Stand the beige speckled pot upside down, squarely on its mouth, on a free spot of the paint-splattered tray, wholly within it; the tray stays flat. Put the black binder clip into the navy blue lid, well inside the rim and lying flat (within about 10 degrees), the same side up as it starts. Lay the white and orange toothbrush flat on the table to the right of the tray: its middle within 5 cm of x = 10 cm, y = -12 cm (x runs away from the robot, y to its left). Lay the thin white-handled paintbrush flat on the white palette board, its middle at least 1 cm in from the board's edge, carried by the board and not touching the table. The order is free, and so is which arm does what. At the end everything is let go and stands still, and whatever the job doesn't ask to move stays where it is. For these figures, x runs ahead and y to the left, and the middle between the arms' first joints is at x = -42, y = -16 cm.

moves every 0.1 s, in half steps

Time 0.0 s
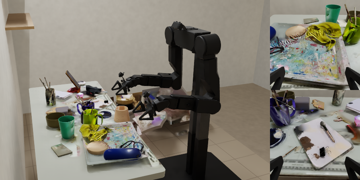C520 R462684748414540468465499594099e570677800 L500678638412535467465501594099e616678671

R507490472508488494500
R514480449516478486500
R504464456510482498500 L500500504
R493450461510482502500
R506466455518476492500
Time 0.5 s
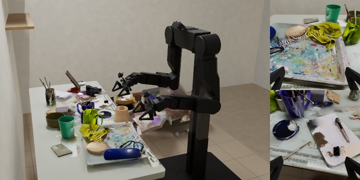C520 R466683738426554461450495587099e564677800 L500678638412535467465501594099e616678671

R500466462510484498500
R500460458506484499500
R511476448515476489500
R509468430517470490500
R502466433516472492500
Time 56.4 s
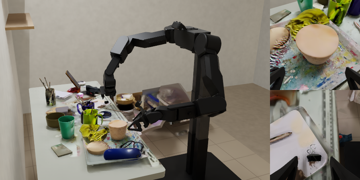C520 R449695748481583552595501532051e479600771 L493683620416550522526502597099e609653622

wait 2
R500506500501494497500
R502512499501490497500
R502510499502494499500
R500510496
R497512493
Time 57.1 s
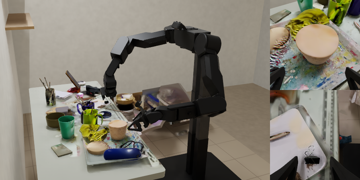C520 R449697749480583552593500536051e479601772 L493683620416550522526502597099e609653622

R497510495e502516499
R496510495e502516499
R497512488
R490504493
R492504493
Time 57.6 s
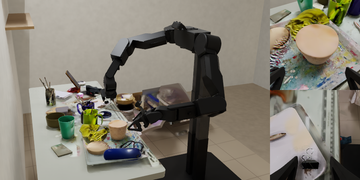C520 R449700750480583553593499536051e480604772 L493683620416550522526502597099e609653622

R495510489
R495508489
R496510486
R494510483
R495508485
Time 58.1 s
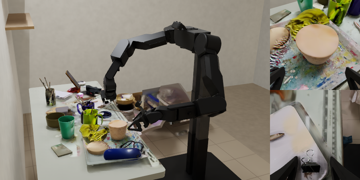C520 R449703750480583553593499536051e480605771 L493683620416550522526502597099e609653622

R500508487
R501508488
R504510489
R508514489
R500500500
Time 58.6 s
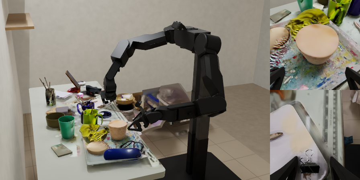C520 R449703750480583553593500536051e480606771 L493683620416550522526502597099e609653622

R500500500500500500500
hold
R501500493
R501500493500500500481
R501500493500500500481
R499500494500500500460
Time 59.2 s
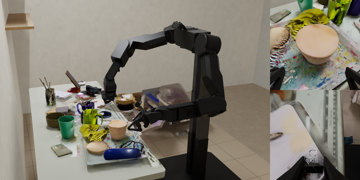C520 R449703750480582553593500536028e480606771 L493683620416550522526502597099e609653622

R501500497500500500470
R500488500500500500475
R499476498500500500475
R499444494498500501475
R494412492
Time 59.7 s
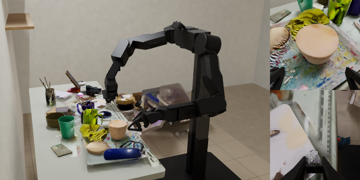C520 R451700750481582554593498536026e480604772 L493683620416550522526502597099e609653622

R482426495
R483462492495500503490
R497490495
R500494496
R500494496
R500494496
R500496496
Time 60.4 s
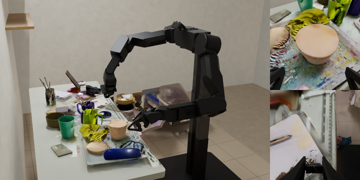C520 R449693750479582553593500536026e479598775 L493683620416550522526502597099e609653622

R498494496
hold
hold
hold
hold
R496498502
hold
R496498502
R496498502
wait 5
R500498471500492500490
R501496440500482500490
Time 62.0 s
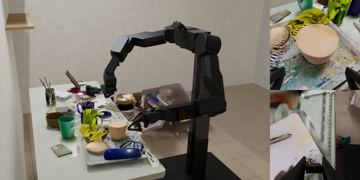C520 R449692749479583552592499538026e479598774 L493683620416550522526502597099e609653622

R497496428499482503490
R500496410499478503490
R499498414501478502490
R496498425500482504490
R497500422499482503490
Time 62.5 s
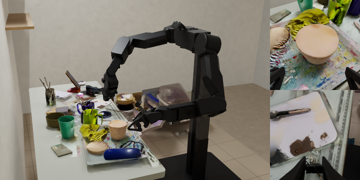C520 R449692731471583547585500553026e481599760 L493683620416550522526502597099e609653622

R498502421501480502490
R497502424502482504490
R504512423501480502490
R501518427501480502490
R504520432503484501490
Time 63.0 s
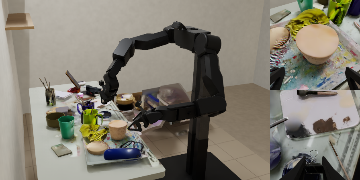C520 R447691713462583540575501567026e486599745 L493683620416550522526502597099e609653622

R510536447503488501490
R512546464503490501490
R512544479504492500490
R507534481505494502490
R508526479503494501490
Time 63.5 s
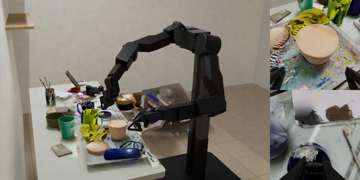C520 R448697706460583538570501571026e492603733 L493683620416550522526502597099e609653622

R509524481503494501490
R510520489
R512522492
R513528494
R514532493
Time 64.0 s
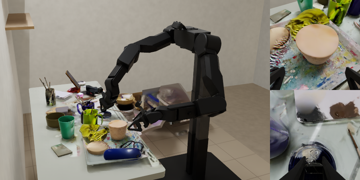C520 R447700705459583538569501572026e495605729 L493683620416550522526502597099e609653622

R514530491
R514522491
R512516492
R512512492
R514514491
R514512491
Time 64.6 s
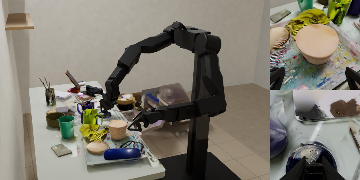C520 R447701705459583538569501572026e497607727 L493683620416550522526502597099e609653622

R514514491
R512512492
R507508497
hold
hold
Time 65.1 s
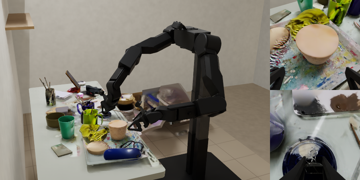C520 R449703704459583538568500573026e498608726 L493683620416550522526502597099e609653622

hold
hold
R500500500500500500516
R500500500500500500516
R500500500500500500515
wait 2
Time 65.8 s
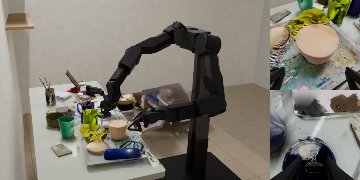C520 R449703704459583538568500573040e497607727 L493683620416550522526502597099e609653622

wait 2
R500474500
R500448500
R515446504486506489494
R512454525476514482494e429448604
R519472546474516477500e430466623
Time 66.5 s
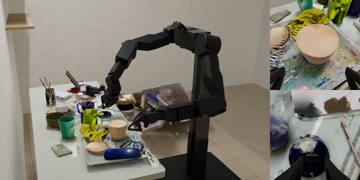C520 R451695705465588533573503569034e490600737 L493683620416550522526502597099e609653622

R530486541470516474500
R542486529473512475500
R538482520472512478500
R535486528472514478500
R533490538472516478500
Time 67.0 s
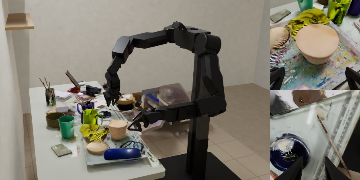C520 R459695714487598515582502558034e481597760 L493683620416550522526502597099e609653622

R533492538472514478500
R535494532475512479500
R529494520482510484500
R524498509491548491500
R516500501496588495500
